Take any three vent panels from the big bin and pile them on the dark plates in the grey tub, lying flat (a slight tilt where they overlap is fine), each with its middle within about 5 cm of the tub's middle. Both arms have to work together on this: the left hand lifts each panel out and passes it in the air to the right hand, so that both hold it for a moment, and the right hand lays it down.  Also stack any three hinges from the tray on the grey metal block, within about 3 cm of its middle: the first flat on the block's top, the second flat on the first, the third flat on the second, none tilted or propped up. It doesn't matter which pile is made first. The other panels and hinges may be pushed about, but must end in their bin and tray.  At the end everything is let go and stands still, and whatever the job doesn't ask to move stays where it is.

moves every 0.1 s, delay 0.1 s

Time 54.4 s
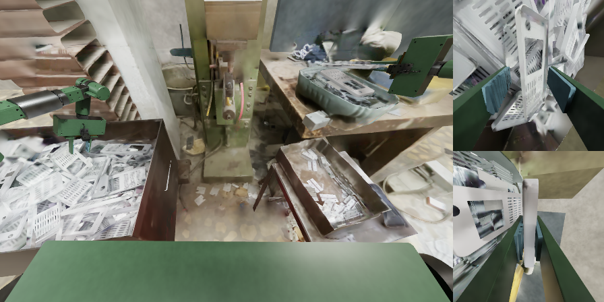C551 R633557403466529589490404527011e675505261 L337630360463581454456441432050e346558314 E500550

R500505500
R501502500
Le500495501
Le500495501
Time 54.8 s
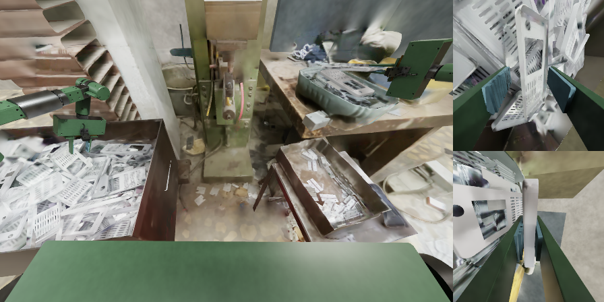C551 R633559403466529589490404527011e676506262 L337630360463580454456441432050e346558314 E500550

hold
hold
hold
hold
R500500500500500500540 L500501499501500501500
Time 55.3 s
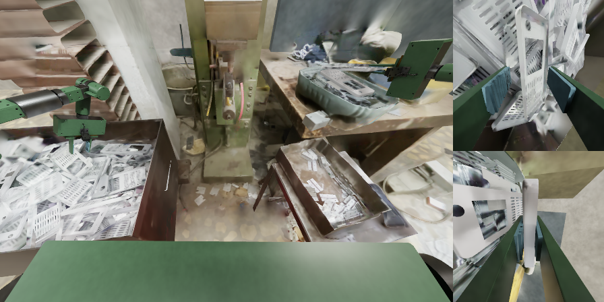C551 R633559403466529589490404527011e676506262 L337630360463581454456441432050e346557314 E500550

R500500500500500500540 L499501499
R500500500500500500540 L498502498
R500500500500500500540 L498502498501499501500
R500500500500500500528 L498502498
